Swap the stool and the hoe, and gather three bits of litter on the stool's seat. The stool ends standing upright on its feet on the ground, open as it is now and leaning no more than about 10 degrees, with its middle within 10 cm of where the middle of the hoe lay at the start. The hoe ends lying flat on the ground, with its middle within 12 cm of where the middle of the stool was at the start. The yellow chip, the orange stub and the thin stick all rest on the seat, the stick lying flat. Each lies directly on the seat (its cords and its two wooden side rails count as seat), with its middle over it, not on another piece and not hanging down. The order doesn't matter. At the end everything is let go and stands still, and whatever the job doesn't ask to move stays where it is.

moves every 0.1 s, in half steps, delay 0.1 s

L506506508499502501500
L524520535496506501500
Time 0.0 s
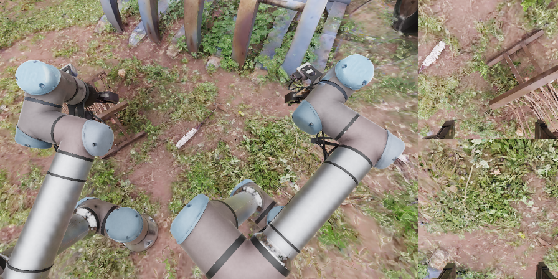C560 R580661380500589546400499503088 L402656381498586551400500497088

L553546572492514506500
L588582616486524509500
L628622652480534511500
L665666678476544516500
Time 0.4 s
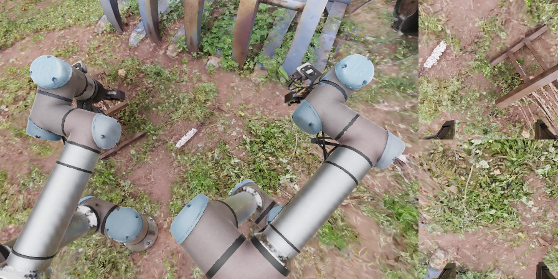C560 R580661380500589546400499503088 L407661388499587548400498502088

L638642642479536513500
L660678645477542514500
L619636601483530511500
L649678608479538513500
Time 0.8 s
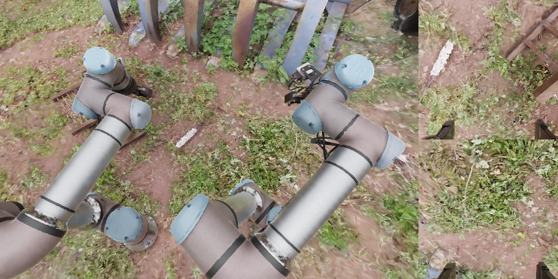C560 R580661380500589546400499503088 L425679407501592540402493518088

L674724605476544516500
L646690583480536511500
L666730577477542514500
L620674549484532510500
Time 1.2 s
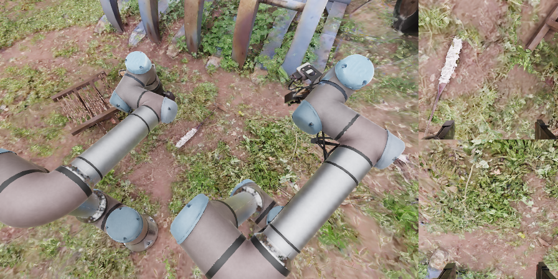C560 R580661380500589546400499503088 L443701420501595532407490534088

L637712541482536513500
L643740526480540514500
L616698517483532511500
L617714504482534513500
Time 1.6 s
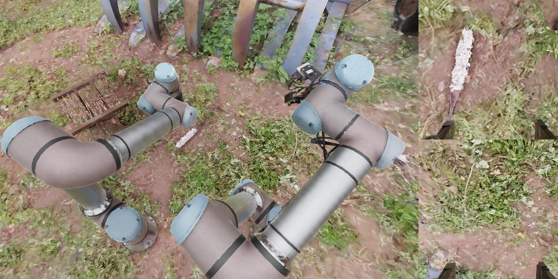C560 R580661380500589546400499503088 L460726426501597524413488549088

L606708493483534511500
L595694484484532510500
L573658483486526509500
L548610486492518506500
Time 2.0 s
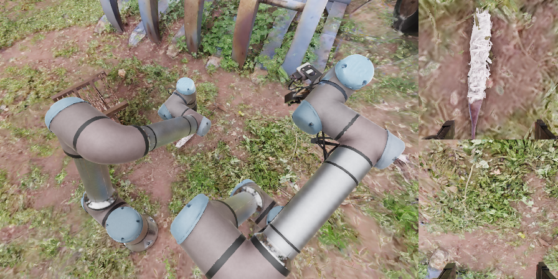C560 R580661380500589546400499503088 L473751426499598517422488561088

L527566490494510503500
L514534494497504503500
L507518496
L504508499
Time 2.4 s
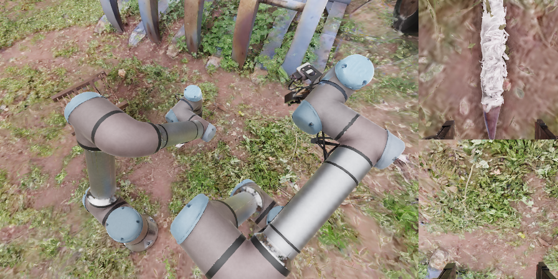C560 R580661380500589546400499503088 L477761424498599514425489566088

L503504500
hold
hold
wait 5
L499502499500502500460
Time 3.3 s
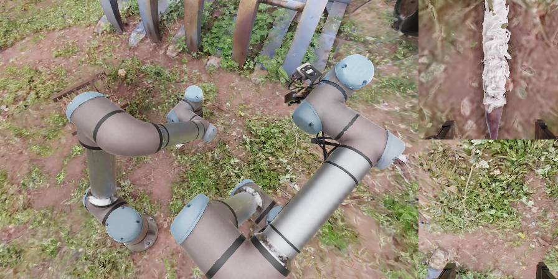C560 R580661380500589546400499503088 L477761424497599514425489566088

L497504497500502500460
L496504499500502500460
L494506497
L493508496500500500462
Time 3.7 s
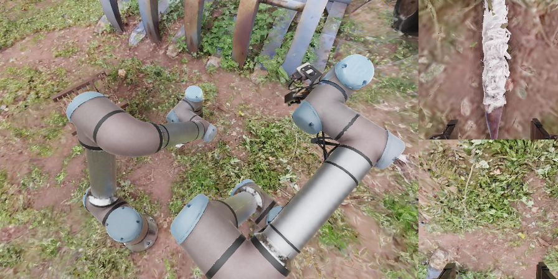C560 R580661380500589546400499503088 L477762424497599514426488566073

L493508496500500500478
L492508497500500500493
L492508497500500500495
L492508497
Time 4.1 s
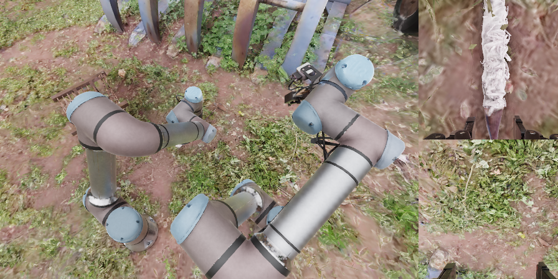C560 R580661380500589546400499503088 L477762424497599514426488566044

L492506497
L494506497
L494506497
L494508497
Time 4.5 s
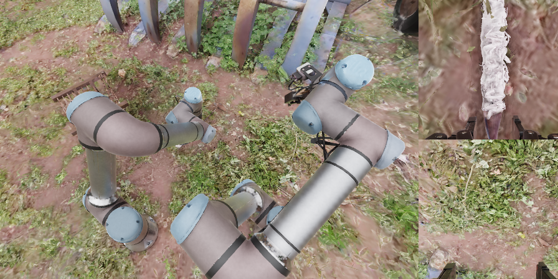C560 R580661380500589546400499503088 L476763424497599514426488566043

L494506497
L494508497
L494506497
L496508499
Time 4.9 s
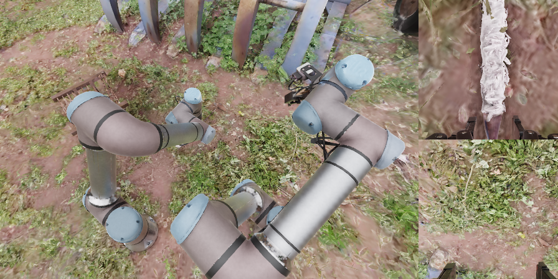C560 R580661380500589546400499503088 L476764423497599514426488566043

L496508499
L497508500
L497508500
L497508500
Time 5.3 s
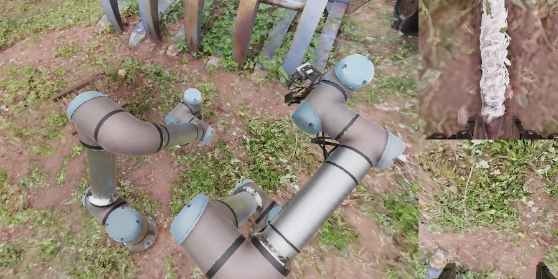C560 R580661380500589546400499503088 L476764423497599514426488566043

L497508500
L499508499
L499508499
L499508499
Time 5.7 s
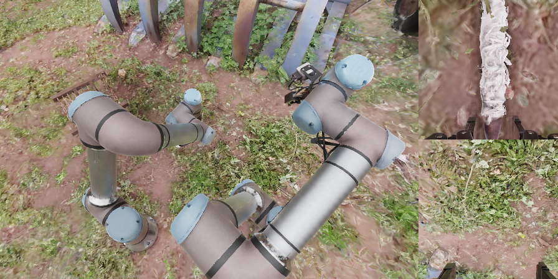C560 R580661380500589546400499503088 L476765423497599514426488566043

L499508499
L499506499
L499506499
L499506499
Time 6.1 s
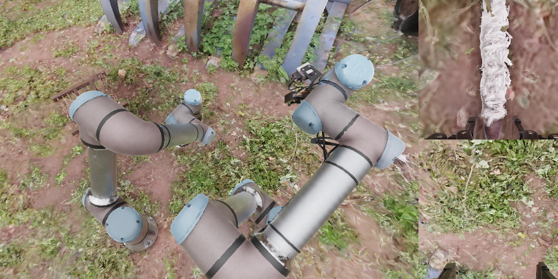C560 R580661380500589546400499503088 L476766423497599514426488566043

L499508499
L499508499
L499508499
L499508499
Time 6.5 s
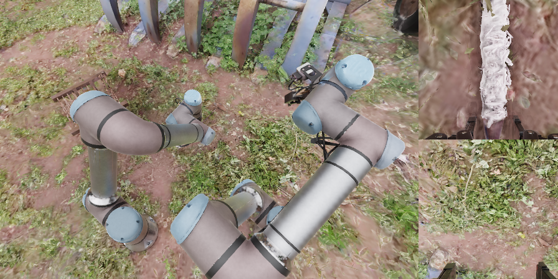C560 R580661380500589546400499503088 L476767423497599514426488566043

L499508499
L499508499
L499508499
L499508499
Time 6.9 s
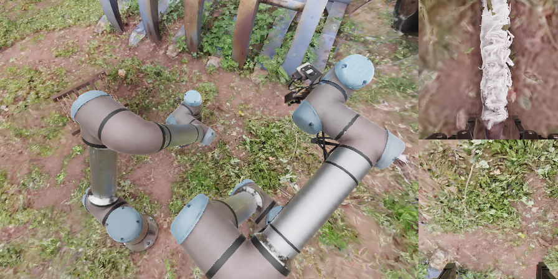C560 R580661380500589546400499503088 L476768423497599514426488566043

L499508499
L499508499
L499508499
L499508499
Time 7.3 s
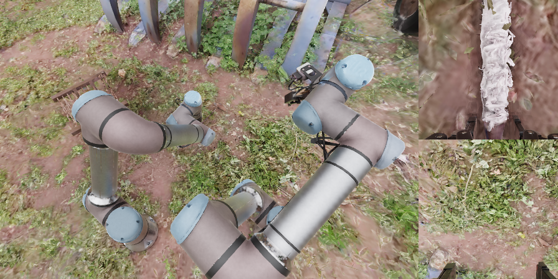C560 R580661380500589546400499503088 L476768423497599514426488566043

L499508499
L499508499
L499508499
L499506499
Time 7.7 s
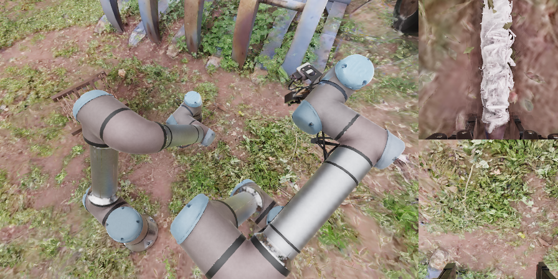C560 R580661380500589546400499503088 L475769423497599514426488566043

L499506499
L499504499
L499500499
hold
L499498499499500499460
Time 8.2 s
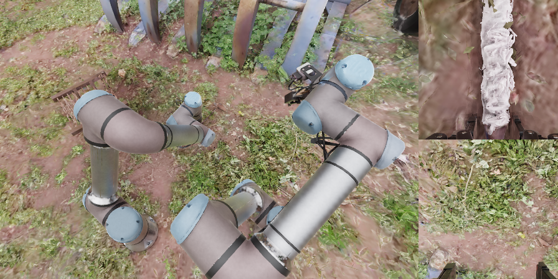C560 R580661380500589546400499503088 L475770423497599514426488566043

L499498499499500499460
L499498499499500499460
hold
L499498501501500499466
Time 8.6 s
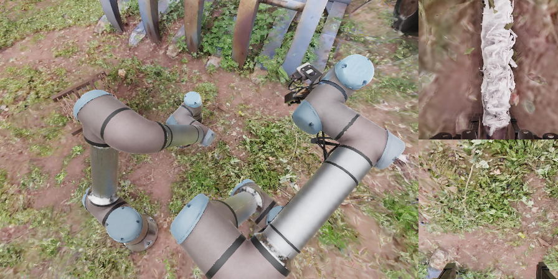C560 R580661380500589546400499503088 L475770423497599514426489566029

L499498501501500499477
L499498501501500499477
L500498500500500500477
hold
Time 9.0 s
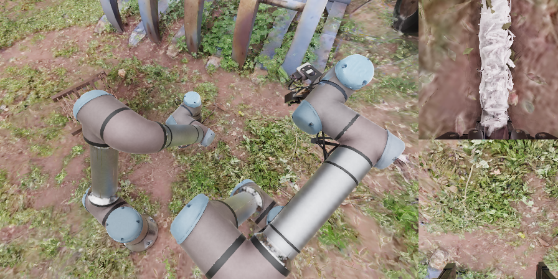C560 R580661380500589546400499503088 L475770423498599514426489566024

hold
hold
hold
hold
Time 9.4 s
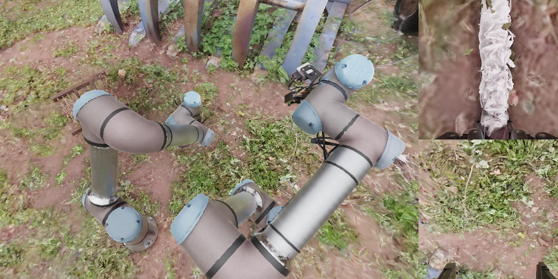C560 R580661380500589546400499503088 L475770423498599513426489566024

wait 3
L499474501
L497450500
L474418483
L450392468
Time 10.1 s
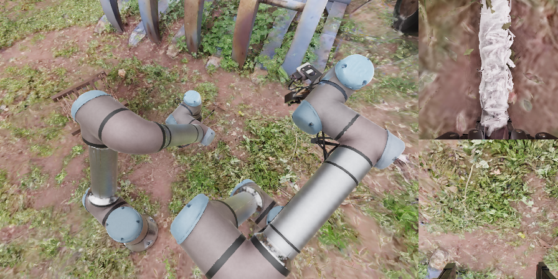C560 R580661380500589546400499503088 L475767423498599514426489566024

L419384445
L395386427
L378388416
L402418431
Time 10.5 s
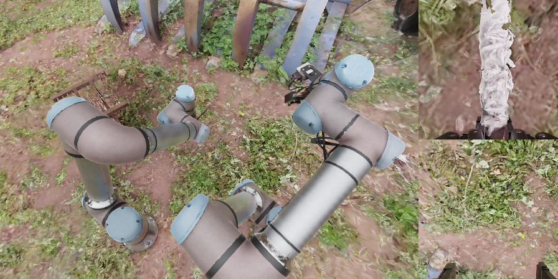C560 R580661380500589546400499503088 L467753418498599514426489566024

L399420428500502500490
L394420425
L384412418
L374404411
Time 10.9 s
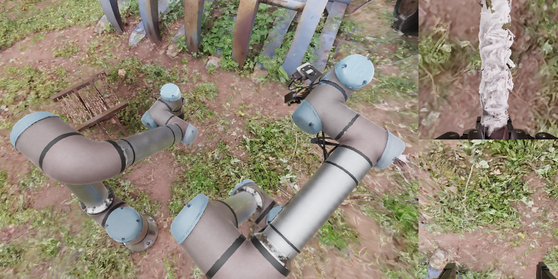C560 R580661380500589546400499503088 L455742409498599514426489566024

L401426430
L398424427
L395422424
L384412418500502500490
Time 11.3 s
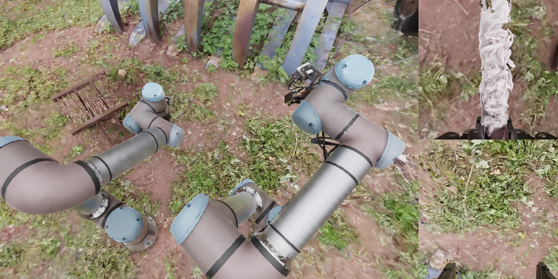C560 R580661380500589546400499503088 L443733401498599514426489567024

L374404411
L401426430
L398424427
L395422424
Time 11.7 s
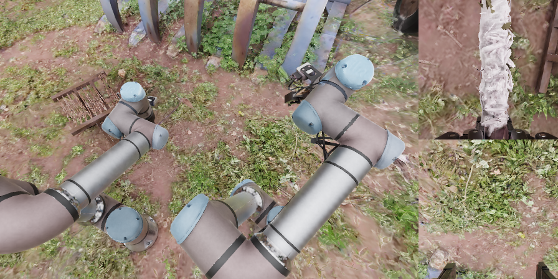C560 R580661380500589546400499503088 L428721391498599515427489567024

L385414417
L375404410
L402424431
L399422428500502500490
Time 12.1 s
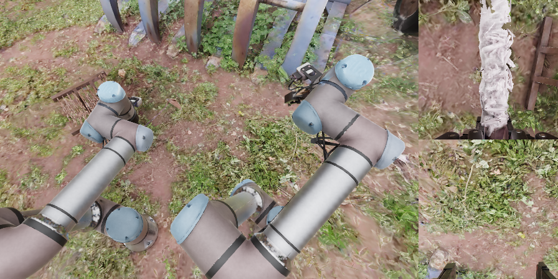C560 R580661380500589546400499503088 L415711382498599515427489567024

L396418425
L387410418
L377400411
L405422431
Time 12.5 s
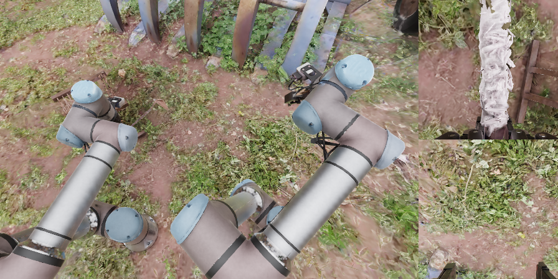C560 R580661380500589546400499503088 L402701373498599515427488568024

L401420430
L398418427500502500490
L385410420
L377402411
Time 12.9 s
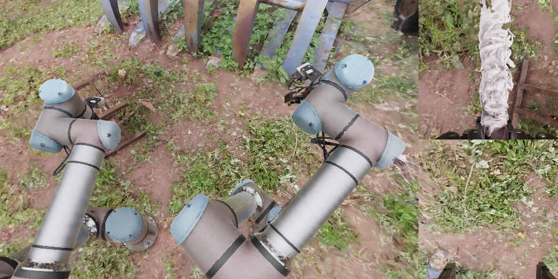C560 R580661380500589546400499503088 L389690364498599515427488568024

L404422430
L402420428
L398418427
L387408418499502499490
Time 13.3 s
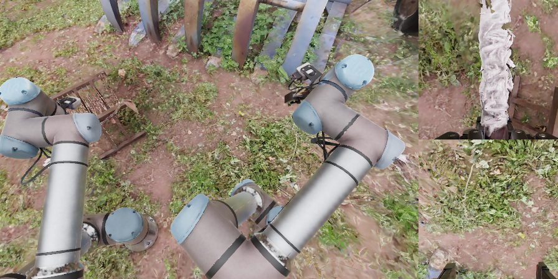C560 R580661380500589546400499503088 L376680355498599515428488568024

L377402414
L404424432
L401422430
L398418427
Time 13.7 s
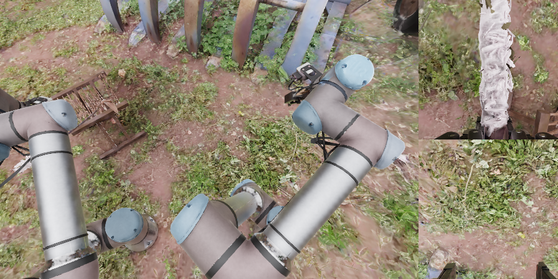C560 R580661380500589546400499503088 L362669346498599515428488569024

L385410420
L389412421500502500490
L394416425
L423440447
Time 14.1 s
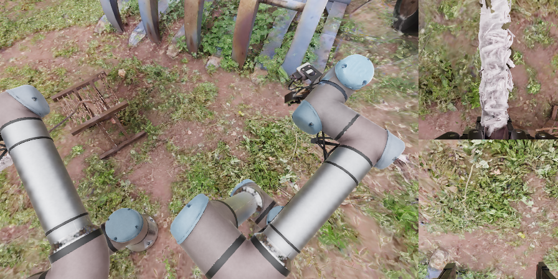C560 R580661380500589546400499503088 L350658337498599515428489569024

L449462463
L472480480
L487490490
L493496496
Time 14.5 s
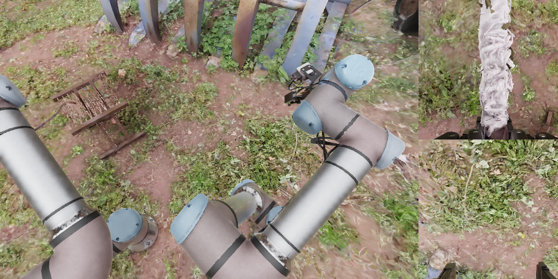C560 R580661380500589546400499503088 L342653332498599515429488569024

hold
hold
R496500504501496499500
R486504517503486494500
R468508538507470490500
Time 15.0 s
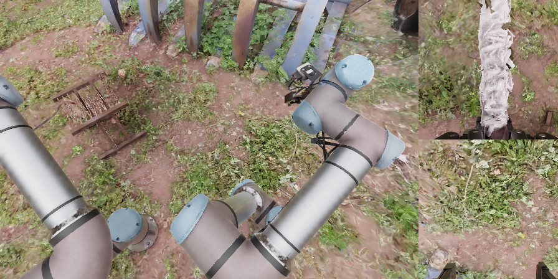C560 R580661380500589546400499503088 L342652331498599515429488569024

R442514561511450483500
R411520584517430474500
R377526601523410469500
R339530611530394462500
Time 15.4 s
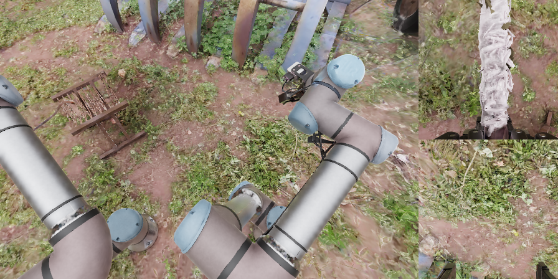C560 R574663387498587550401506485088 L342652331499599515429489569024

R298536612537378457500
R257538603542368455500
R301532573535396465500
R273532553539390463500
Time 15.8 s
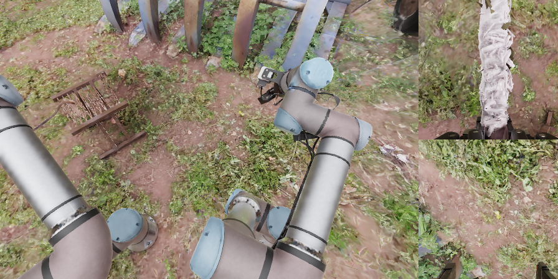C560 R552666401486581557422527443088 L342652331499599515429489569024

R246536529544386462500
R292528516535408470500
R261532494544398467500
R237534467549390467500
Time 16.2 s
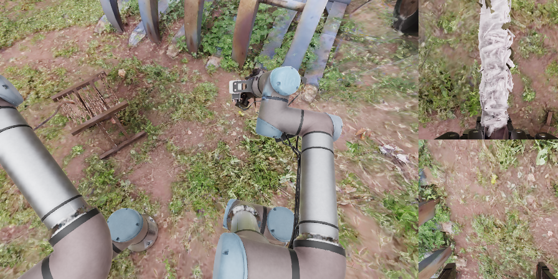C560 R528670406473575560454545423088 L342652331499599515429489569024

R288528467541412476500
R265530439548404474500
R256530410552402476500
R306524420542422480500
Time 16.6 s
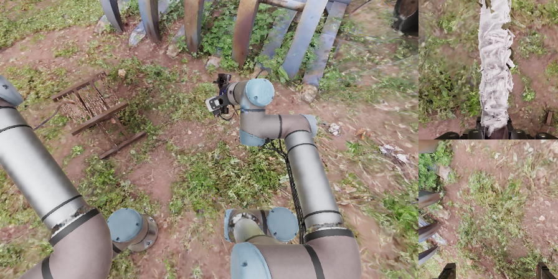C560 R497673402455567559497565424088 L342652331498599515429489569024

R297526398547418481500
R302526379548418483500
R306526364551418486500
R320524358549422487500
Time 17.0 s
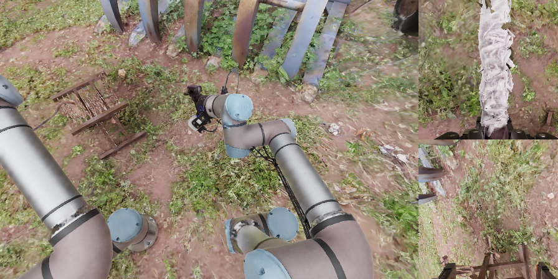C560 R471676391440561553527577442088 L342652331498599515429489569024

R352520370542434491500
R391514397531450494500
R430510431520468497500
R460506458513480499500
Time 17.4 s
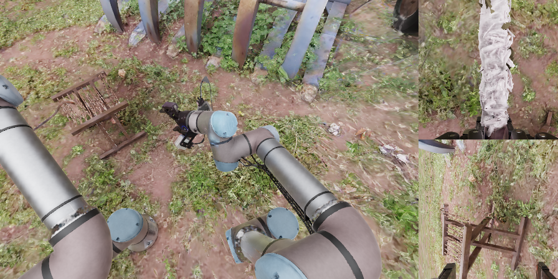C560 R454678377430555545543583465088 L342652331498599515429489569024

R479504479507490499500
R490504490503494500500
R496502496
R497502497
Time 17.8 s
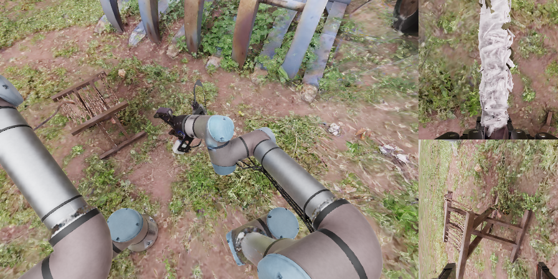C560 R449679372427553542546585473088 L342652331498599515429489569024

hold
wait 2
R496500504
R482494516503500503500
R459486533506498508500
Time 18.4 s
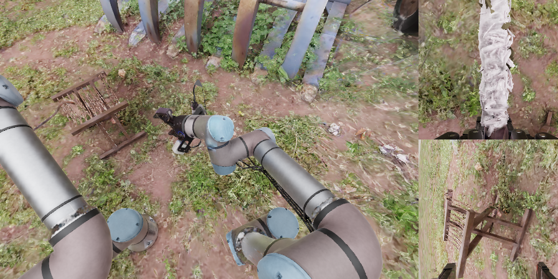C560 R449679372426553542546585474088 L342652331498599515429489569024

R432474554509496514500
R404470571511494520500
R377470587514490525500
R353478594516488530500
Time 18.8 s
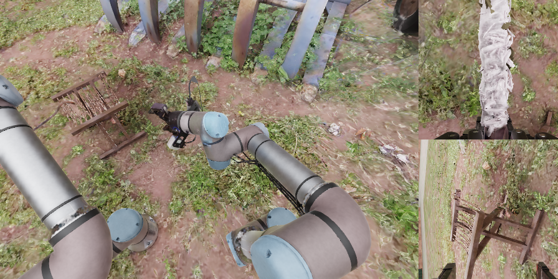C560 R443677377424549542543587476088 L342652331498599515429489569024

R335492595517486534500
R322512588517482537500
R316536577517480540500
R316560560517478540500
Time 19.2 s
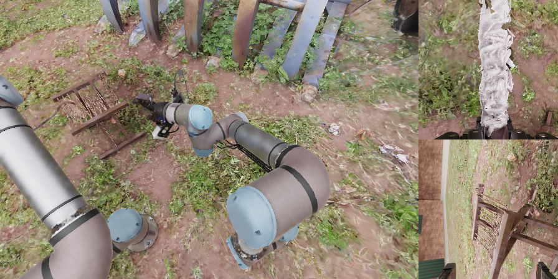C560 R423675390415534540531594485088 L342652331498599515429489569024

R322582540517478540500
R333600518516478538500
R352612499514478537500
R371616482513478532500
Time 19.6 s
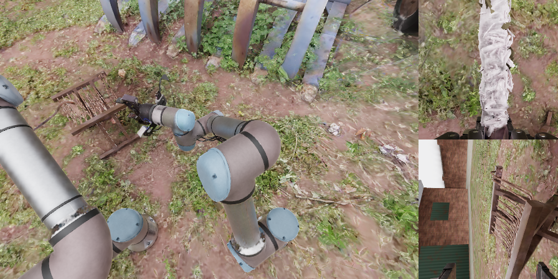C560 R401684396408517534516599494088 L342652331498599515429489569024

R394612474511480528500
R418600469509484523500
R442576473506488517500
R463552480503492511500
